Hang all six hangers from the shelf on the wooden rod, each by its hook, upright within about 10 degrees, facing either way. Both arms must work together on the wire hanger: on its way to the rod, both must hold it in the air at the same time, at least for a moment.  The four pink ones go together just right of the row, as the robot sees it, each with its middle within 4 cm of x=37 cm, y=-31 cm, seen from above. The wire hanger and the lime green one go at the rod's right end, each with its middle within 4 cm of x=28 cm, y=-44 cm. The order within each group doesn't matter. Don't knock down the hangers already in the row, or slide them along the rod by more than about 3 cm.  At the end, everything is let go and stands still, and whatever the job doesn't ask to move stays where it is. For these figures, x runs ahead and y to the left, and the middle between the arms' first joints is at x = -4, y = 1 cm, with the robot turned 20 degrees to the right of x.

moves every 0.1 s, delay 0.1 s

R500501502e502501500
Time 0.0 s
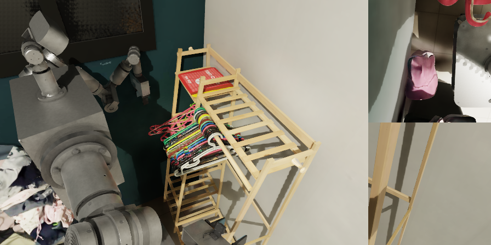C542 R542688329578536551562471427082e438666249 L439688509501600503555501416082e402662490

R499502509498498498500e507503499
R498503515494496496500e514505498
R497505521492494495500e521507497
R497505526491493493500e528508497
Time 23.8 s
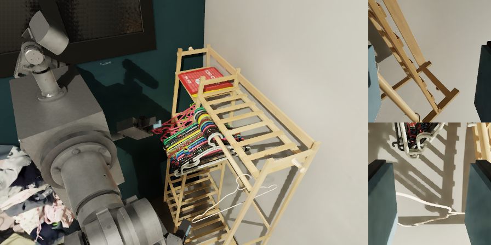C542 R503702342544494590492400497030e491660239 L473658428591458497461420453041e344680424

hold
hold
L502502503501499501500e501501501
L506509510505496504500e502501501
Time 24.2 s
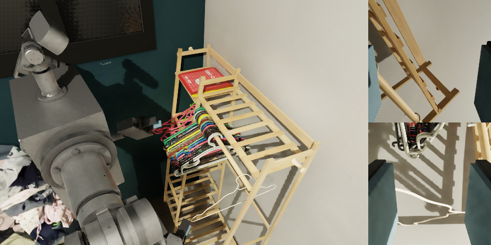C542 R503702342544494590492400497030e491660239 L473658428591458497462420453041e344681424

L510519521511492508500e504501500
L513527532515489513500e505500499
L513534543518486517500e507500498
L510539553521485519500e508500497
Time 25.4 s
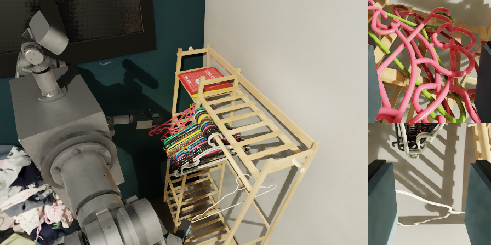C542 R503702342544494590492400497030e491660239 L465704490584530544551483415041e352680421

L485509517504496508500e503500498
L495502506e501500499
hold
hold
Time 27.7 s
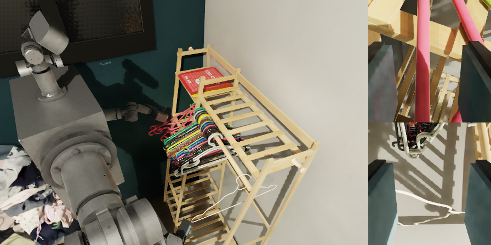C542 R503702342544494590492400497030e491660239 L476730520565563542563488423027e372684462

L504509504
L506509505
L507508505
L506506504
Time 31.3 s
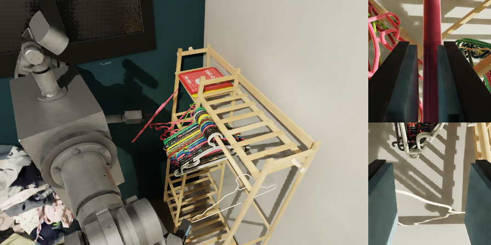C542 R503702342544494590492400497030e491660239 L458698484597509524522422442007e332679440

L479483479492502492493e479487486
L491494493497501498493e492495495
L498500499
hold
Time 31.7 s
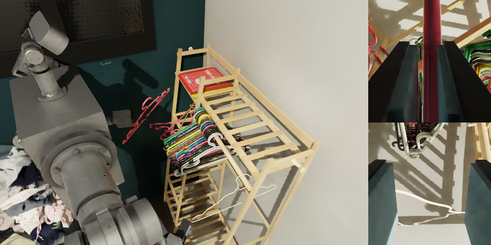C542 R503702342544494590492400497030e491660239 L450692477598502521512414450007e324674434

hold
hold
L508498487500502497493e506502494
L528490454500507491493e520507484
L548473416500512484493e535511475
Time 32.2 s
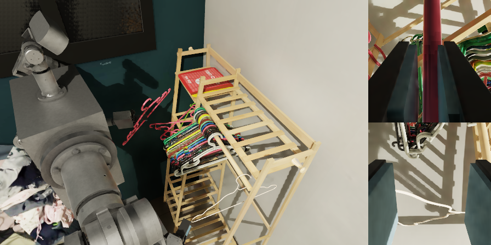C542 R503702342544494590492400497030e491660239 L453691471598498518508414449008e327675432

L557450390501516477493e547511469
L552431384502517473493e552508468
L536427401502514475493e547504474
L519447437501509483493e530501484
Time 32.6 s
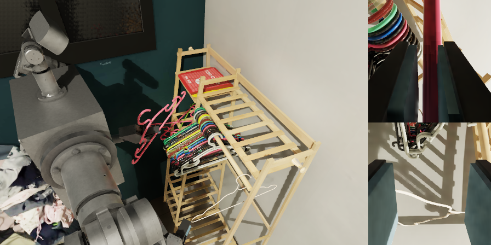C542 R503702342544494590492400497030e491660239 L476664421592461493463422450008e345679420

L506480478501503493493e512500494
L501496497
hold
hold
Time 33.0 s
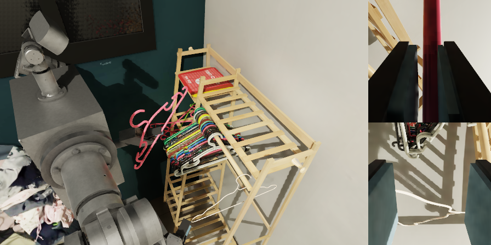C542 R503702342544494590492400497030e491661240 L477659415589455490456425451008e351679417

hold
R494498511502498498500e501506507
R475494537507492490500e502522529
R452484566513484481500e505537556
R436474580518480475500e509538576
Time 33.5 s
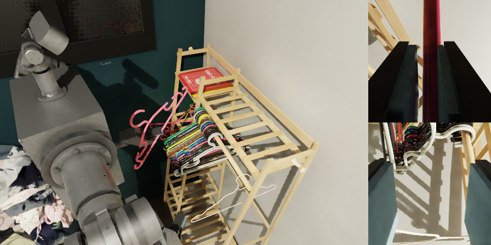C542 R492699356530479593478403485030e492668253 L477659415589455490456425451008e351679417

R429467578521478472500e510531586
R434468562519480475500e510518578
R458478537513488484500e506507551
R483491514505494493500e503502521
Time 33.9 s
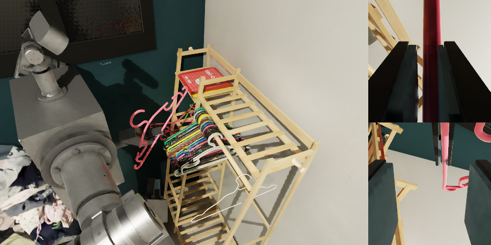C542 R468688380496452588457422455030e495678278 L477659415589455490456425451008e351679417

R499498503
hold
hold
hold
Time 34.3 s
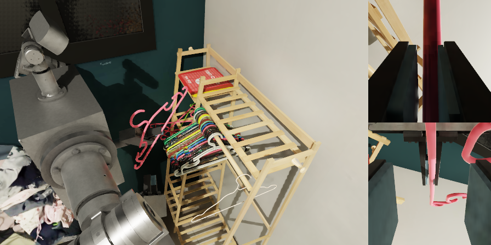C542 R465687382491451587455424453030e496678284 L477659415589455490456425451008e351679417

R496491522502499501500e499502517
R487471561504496503500e499501549
R483463567505494503500e499499555
R491478533504497501500e499498528
R498495506
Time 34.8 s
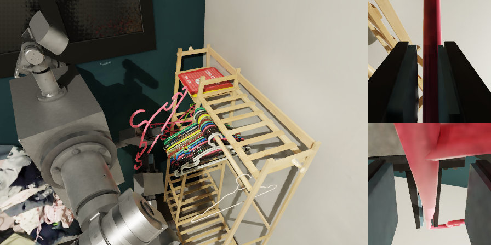C542 R461677402488446583460426446030e496678298 L477659415589455490456425451008e351679417

hold
hold
hold
R500500500500500500471
R500500500500500500471
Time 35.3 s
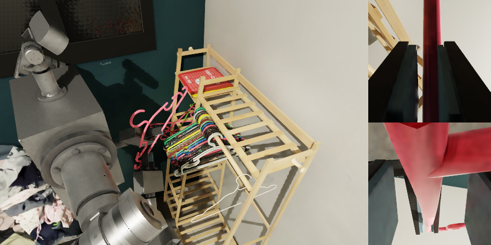C542 R461676402488446583460426446022e495678299 L477659415589455490456425451008e351679417

R500500500500500500486
R500500500500500499494
R500500500500500499494
R500500500500500500494
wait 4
L500500500500500500535
L500500500500500501535
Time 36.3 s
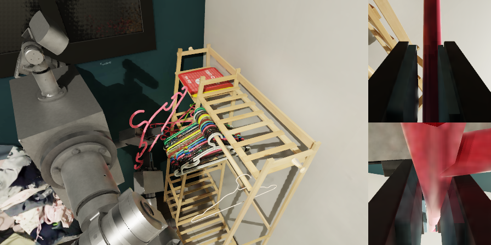C542 R461677403488446583460426446008e495678299 L477658415588454490456425451012e351679417

L500500500500500500525
L500500500500500500505
hold
hold
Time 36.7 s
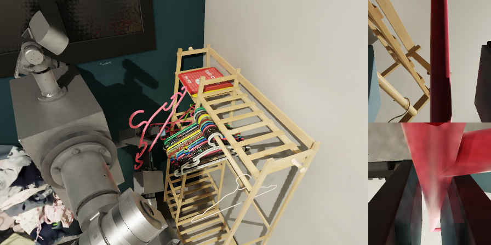C542 R461677403488446583460426446008e495678298 L477659415589455490456425451042e351679417

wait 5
R500510487497502502494e498502489
R500536453491506509494e490506462
R496561414483511515494e480506435
R492567391477515515494e477499423
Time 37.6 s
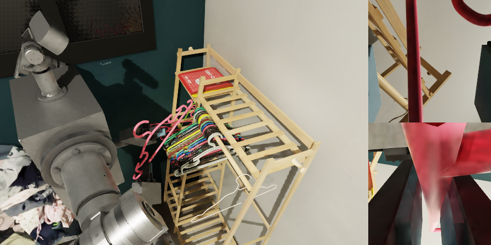C542 R462687389499453588464418456007e493679289 L477659415589455490456425451042e351679417

R488558390475514513494e478492427
R489535423482509508494e485491451
R495514469493503503494e494495481
R499503495
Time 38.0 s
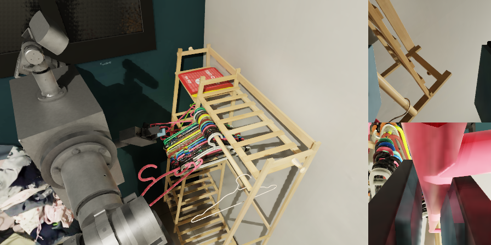C542 R458706352519481596473405487007e485677264 L477659415589455490456425451042e351679417

hold
hold
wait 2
R514505513499501500494e505501506
R550516546499506499494e513504525
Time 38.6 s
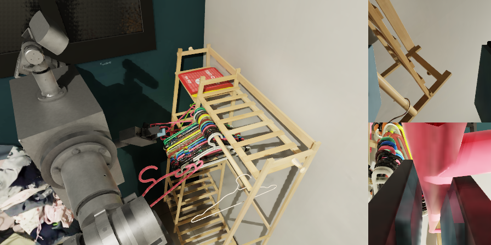C542 R458707352520482596473404487007e486677266 L477659415589455490456425451042e351679417

R592518578500512500494e521506547
R615506590502516502494e526503557
R610492579504516505494e524498554
R573487551504511504494e516497536
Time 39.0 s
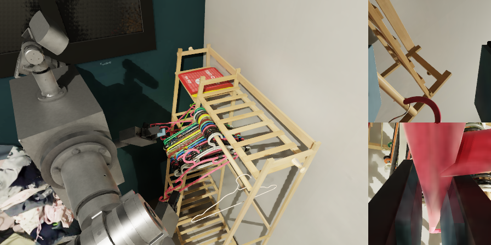C542 R498713383538483591475404492007e493679281 L477659415589455490456425451042e351679417

R528492520502504501494e507498514
R504498503
hold
hold
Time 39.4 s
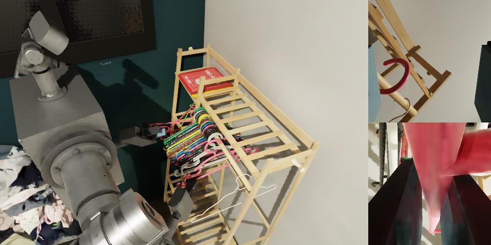C542 R511710392545481588476403491007e497678290 L477659415589455490456425451042e351679417

hold
R504502505
R508503508
R508502509
R507503509499500501494
R507503511499500502494
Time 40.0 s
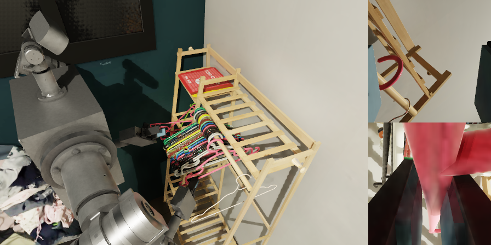C542 R513711395545482588477403492007e497678292 L477659415589455490456425451042e351679417

R505501507
R500501506499500503494
R497502507498500506494
R493501506497500508494
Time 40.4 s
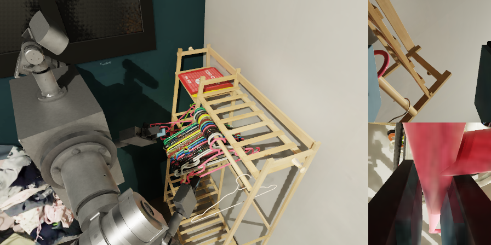C542 R514713398545486588481402494007e497678293 L477659415589455490456425451042e351679417

R491500504497500508494
R491500502497500508494
R491502501497500508494
R494503499498500507494
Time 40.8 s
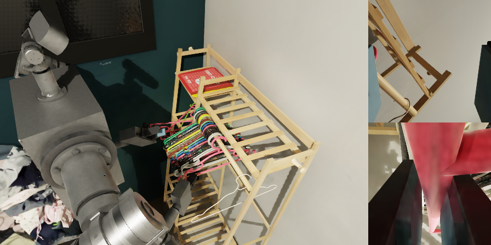C542 R511713400546495588493400498007e498678291 L477659415589455490456425451042e351679417

R495503498498500505494
R498501498499500502524
R499500499500500501524
R500501500500500500516
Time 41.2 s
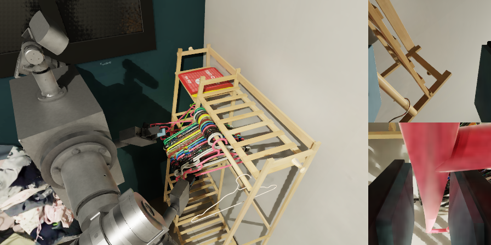C542 R509714400546500589499400500030e498678289 L477659415589455490456425451042e351679417

hold
hold
hold
R497500495
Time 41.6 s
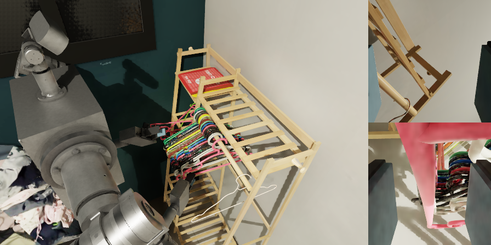C542 R509714400547500589499400500030e498678289 L477659415589455490456425451042e351679417

R495500489
R496501490
R496500491
R495498489
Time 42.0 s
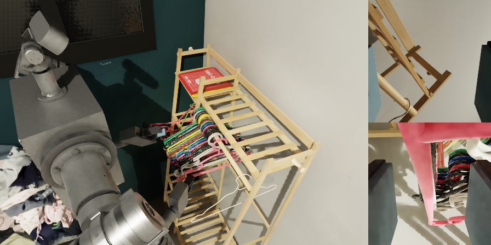C542 R508714396547499588499400500030e498678286 L477659415589455490456425451042e351679417

R496499490
R489490488
R481480485
R475475482
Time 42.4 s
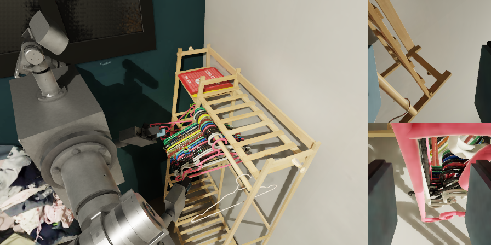C542 R504710391546499589498400500030e497677281 L477659415589455490456425451042e351679417

R471472482
R473475484
R476478487
R486488493
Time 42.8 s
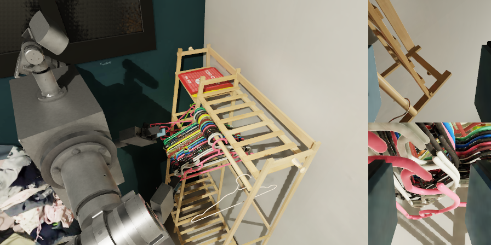C542 R492699385546499589498400500030e493677273 L477659415589455490456425451042e351679417

R496498498
hold
hold
hold
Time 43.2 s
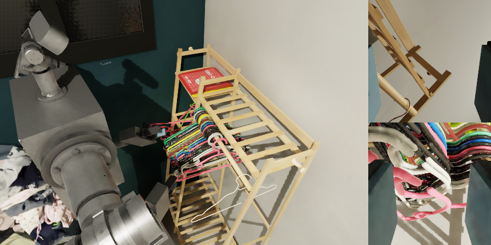C542 R489697383546500589499400500030e492677271 L477659415589455490456425451042e351679417

L501502504500499501500e500500500
L504508515502495503500e500500500
L507517530505490507500e500500501
L508525545508486510500e499500501
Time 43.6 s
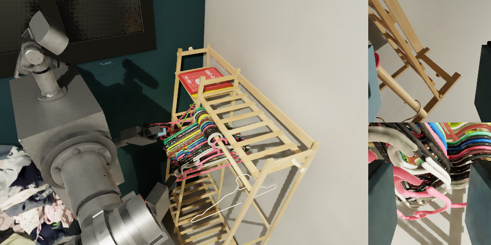C542 R489697383546500589499400500030e492677271 L479662420591459494462424447042e350679417

L506531556510483513500e500500501
L503537563510482516500e499500501
L497540566511483518500e499500501
L490542569512483520500e499500501
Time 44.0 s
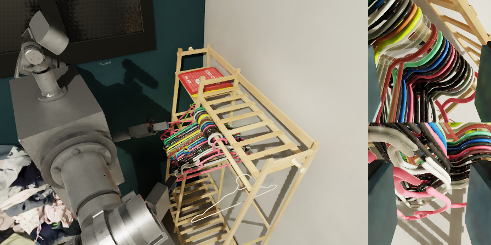C542 R489697383546500589499400500030e492677271 L481677445597480513495429430042e350679417

L484541566511485521500e499499501
L478540562510487521500e499499501
L473537556509489521500e499499500
L471534546508492520500e499499500
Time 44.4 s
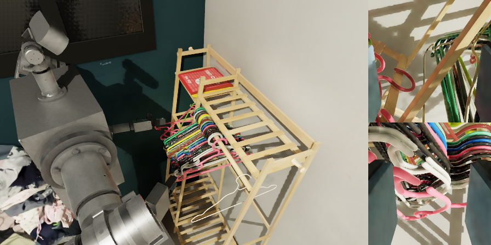C542 R489697383546500589499400500030e492677271 L473696473594508532531446422042e350679418

L471529538507495518500e500499500
L472524531506497516500e501499499
L476518523504499513500e500499500
L480514517503500511500e500500500
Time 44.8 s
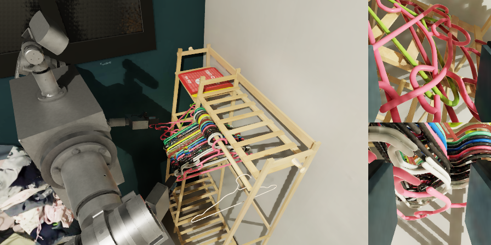C542 R489697383546500589499400500030e492677271 L460709488587529540549466420042e349679418

L486508511503500507500e500500500
L491505506502500504500e500500500
L496502502e500500500
hold
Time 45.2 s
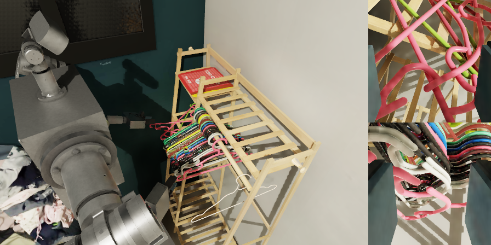C542 R489697383546500589499400500030e492677271 L455712492584536541552473419042e349679418

hold
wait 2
L509505500503505504500e503505511
L526518502512516513500e508515540
L536530514522526523500e515520571
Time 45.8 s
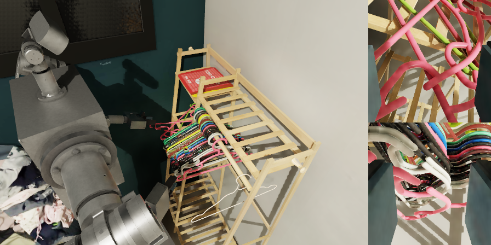C542 R489697383546500589499400500030e492677271 L458715492584539537547480414042e351680423

L530532536529528529500e521516588
L517523553529522527500e522506583
L507512545520513518500e515499556
L502502521508505507500e507498523
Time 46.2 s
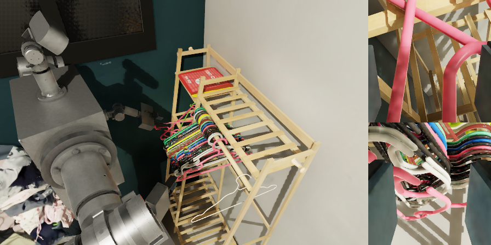C542 R489697383546500589499400500030e492677271 L467727507576559527513527405042e358685452

L501498505
hold
hold
hold
L503504501500500500486
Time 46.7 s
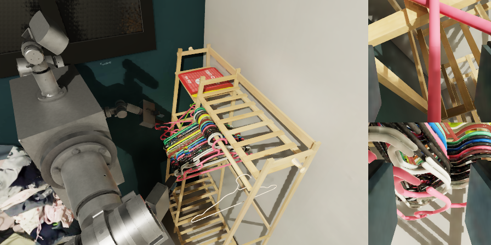C542 R489697383546500589499400500030e492677271 L467727511574561528510531406042e359685458

L507507502500500500486
L507508502500500500495
L507509501
L507509502
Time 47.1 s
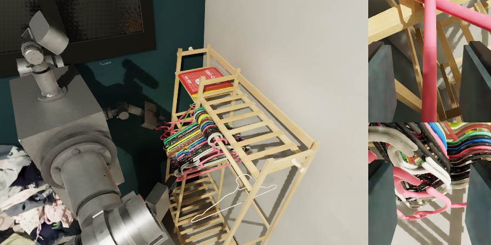C542 R489697383546500589499400500030e492677271 L469731511574561527509531405028e361685458

L507508502
L507508503
L508507503
L508506503
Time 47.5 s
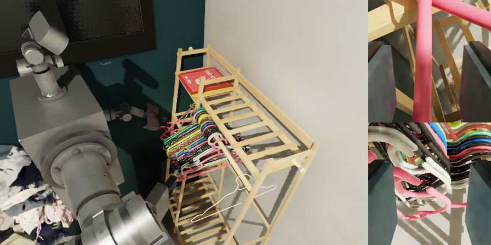C542 R489697383546500589499400500030e492677271 L472734512574561527509531405028e365685459

L507505503
L505503502
L504502501
L502501501500501500472
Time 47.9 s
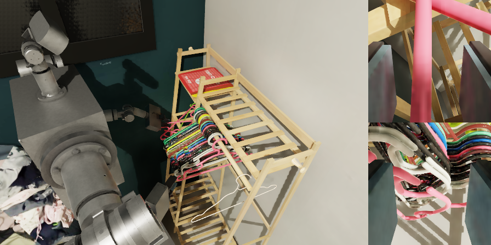C542 R489697383546500589499400500030e492677271 L475736513574561527509531405028e367685460

L501500501501501500472
L500500501501500500487
L500501499500500500492
L500501500500500500492
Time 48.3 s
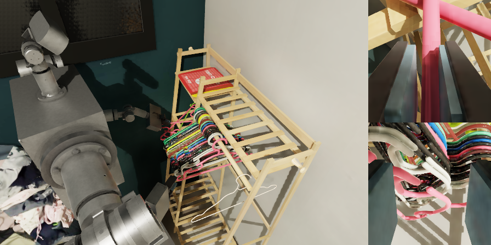C542 R489697383546500589499400500030e492677271 L476736513574561527509532406009e368685460

L500500500500500500492
L498493501
L497486503501499498492
L494478508503498495492
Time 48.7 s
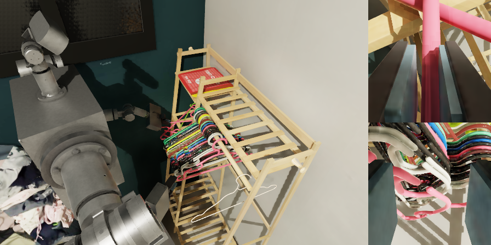C542 R489697383546500589499400500030e492677271 L476734513575560528509532406009e367685460

L489475511503497494492
L485473514504496492492
L484473517505495490492
L485480514504496492492
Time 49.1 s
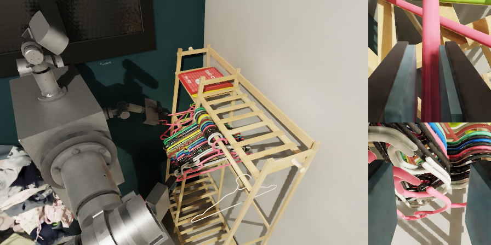C542 R489697383546500589499400500030e492677271 L471723519579550535518536408009e362685458

L487483512504497493492
L493492506502498497492
L498500501
hold
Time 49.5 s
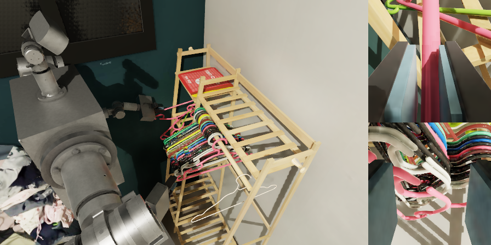C542 R489697383546500589499400500030e492677271 L467717523581542540524538411009e356685455

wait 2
L496501497499500498492e494500499
L486503489496499495492e480499493
L472507477491498491492e464496484
L461506467488497488492e451492478
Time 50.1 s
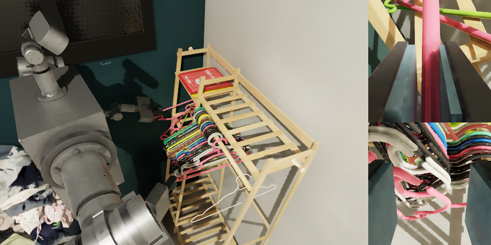C542 R489697383546500589499400500030e492677271 L463718519584539539528532409009e351684453

L454503460485497487492e445486475
L450497454484499486492e442479474
L451493456483499486492e446475476
L457490460484499488492e454474480
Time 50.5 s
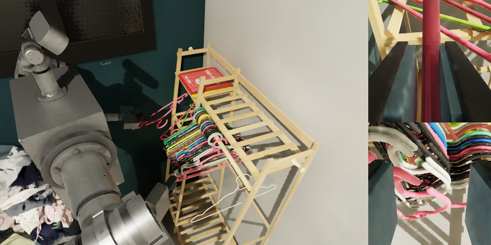C542 R489697383546500589499400500030e492677271 L442715500590526534535500406008e327677442

L467489469487500491492e465477485
L479494481492500495492e479485491
L491499492497500499492e492494496
L498500498
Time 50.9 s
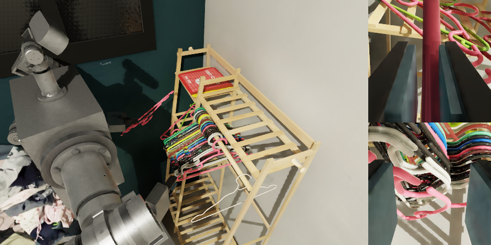C542 R489697383546500589499400500030e492677271 L432712491592522531535485408009e316670437

hold
hold
hold
L506498492498501497492e502502500
L521491471491503489492e509506496
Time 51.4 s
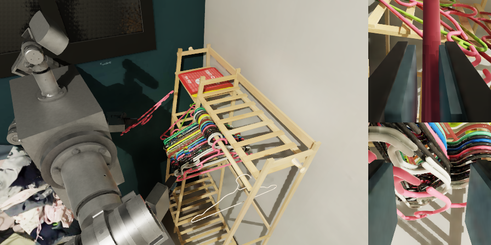C542 R489697383546500589499400500030e492677271 L433711489593521530534483407008e317670436

L538479443482507480492e517511490
L549464422476510473492e524514487
L549450411473513469492e529515485
L541438410472515467492e531514484
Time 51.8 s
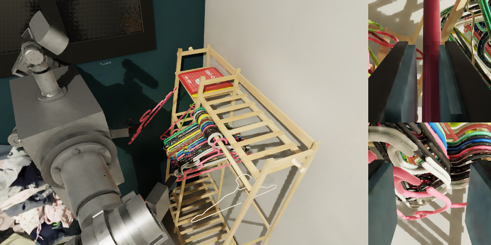C542 R489697383546500589499400500030e492677271 L449699463599496516512450414008e323674433

L528435418474516470492e529511485
L516446437480514477492e523507488
L507464462488509486492e515504493
L502487486496503495492e505501498
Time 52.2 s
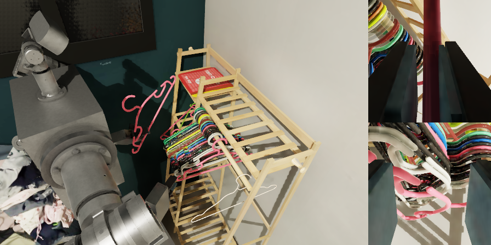C542 R489697383546500589499400500030e492677271 L460674432592460504471427438008e334678427

L501498498
hold
hold
hold
